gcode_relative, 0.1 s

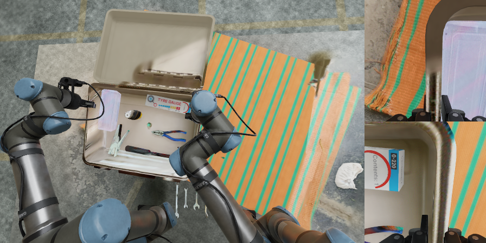R 569 -23 242, 0 0 -100, -12 -99 0, 16. L 644 538 246, 8 -1 -100, -12 -99 0, 16. Camera 461 -1 981, 13 8 -99, 1 -100 -8

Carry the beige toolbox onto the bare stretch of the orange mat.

T1 G91 G1 X-1.3 Y-5.6 Z0.2 A0.0 B0.0 C0.0 S0.0
T2 G91 G1 X0.0 Y-5.8 Z-0.3 A0.0 B0.0 C0.0 S0.0
